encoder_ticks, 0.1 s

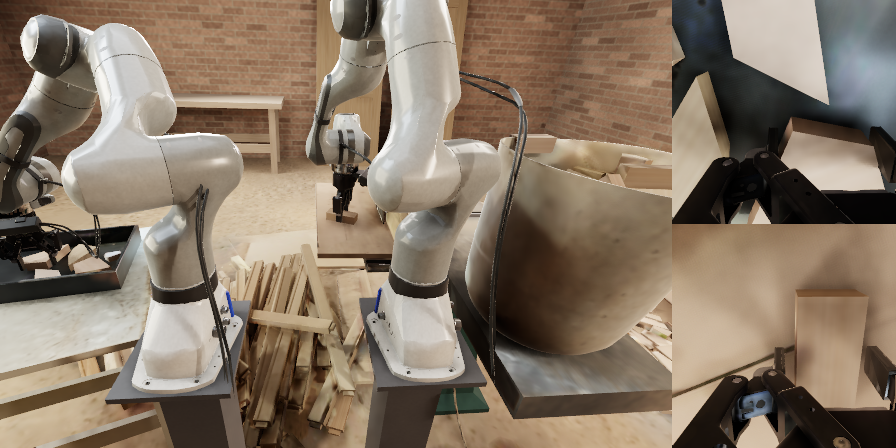R joints 24 24 -12 -134 11 157 -61, 506 -124 81, 0 0 -100, -91 41 0, 62. L joints 30 51 29 -103 -39 143 64, 324 766 16, -1 0 -100, -34 94 0, 67. Camera -534 -7 599, 88 -8 -46, -7 -100 4
2323,2321,1916,527,2174,3833,1352,62,2392,2631,2381,879,1608,3671,2772,67

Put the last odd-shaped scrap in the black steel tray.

2324,2323,1917,530,2174,3832,1353,21,2391,2632,2381,878,1607,3675,2773,81
